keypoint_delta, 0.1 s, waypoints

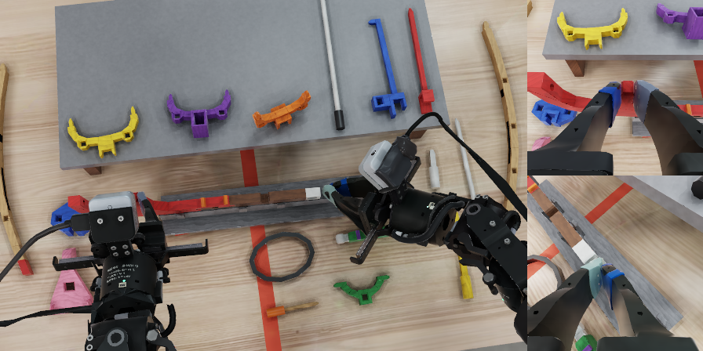R 87 773 189, -78 51 36, 54 23 81, 0. L -152 706 163, -10 49 86, 99 0 11, 10. Camera 824, 0 97 26, 100 0 0

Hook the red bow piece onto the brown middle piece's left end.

R500500500500499499500500499 L499500499527500502478499498
